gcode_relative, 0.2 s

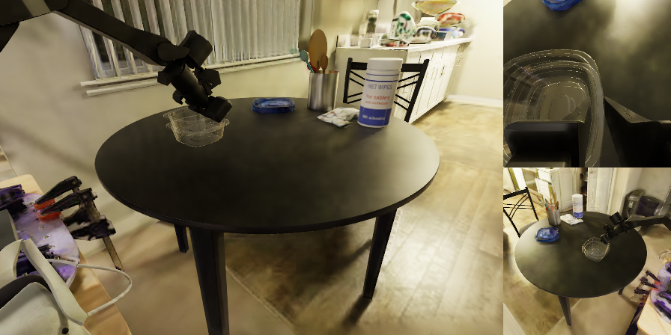R 565 18 90, 64 18 -75, 7 -98 -17, 13. Camera 120 -576 295, 63 62 -46, 69 -72 -3

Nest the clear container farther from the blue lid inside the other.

G91 G1 X0.3 Y-0.7 Z-3.9 A0.0 B0.0 C0.0 S0.0
